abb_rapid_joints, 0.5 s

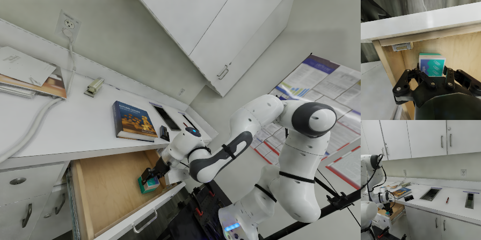R joints 26 29 6 -139 -13 167 54, 386 274 -122, -1 0 -100, 18 98 0, 71. Camera 241 692 357, 46 -84 -29, -60 -53 60
MoveAbsJ [26.4,28.9,6.1,-139.1,-13.4,167.3,54.2], vmax, fine, tool0;
g_MoveTo 71.0;

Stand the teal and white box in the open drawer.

MoveAbsJ [26.8,29.9,6.0,-136.5,-13.8,165.8,54.7], vmax, fine, tool0;
g_MoveTo 30.2;
